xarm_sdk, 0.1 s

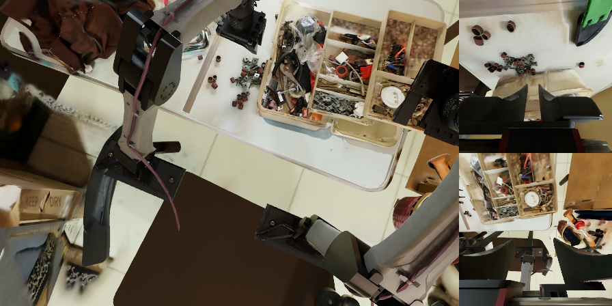R 268 -277 316, 48 -1 -88, 0 -100 1, 87. L 395 74 92, 2 -5 -100, 100 -4 2, 24. Camera 9 -19 853, 14 6 -99, 39 -92 0
right.set_servo_cartesian([268.4, -276.9, 315.7, 179.2, -28.5, 0.6])
right.set_gripper_position(850)
left.set_servo_cartesian([395.3, 74.4, 91.8, 178.7, 2.6, 87.9])
left.set_gripper_position(238)

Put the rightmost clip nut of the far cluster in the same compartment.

right.set_servo_cartesian([268.4, -276.9, 315.9, 179.3, -28.6, 0.5])
left.set_servo_cartesian([395.4, 78.8, 53.8, 181.0, 0.0, 91.0])
left.set_gripper_position(243)
